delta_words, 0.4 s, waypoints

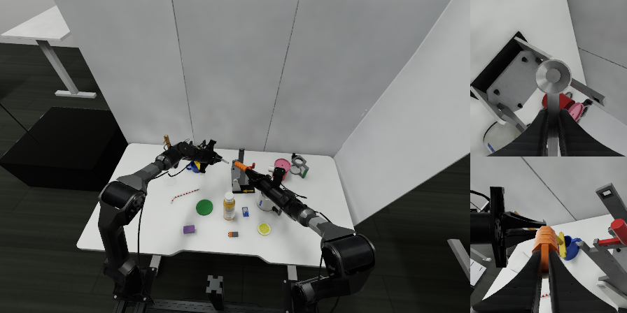R 81 686 483, -63 14 77, 65 64 41, 5. L -50 732 586, 60 68 42, 33 -69 64, 8. Camera 938, 3 77 63, 100 -3 0

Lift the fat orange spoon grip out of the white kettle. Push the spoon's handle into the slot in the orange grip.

R left 11 up 3 away 2 tipaway 1 ccw 1 tipleft 2 close 5 L up 19 near 1 tipaway 2 tipright 1 close 8
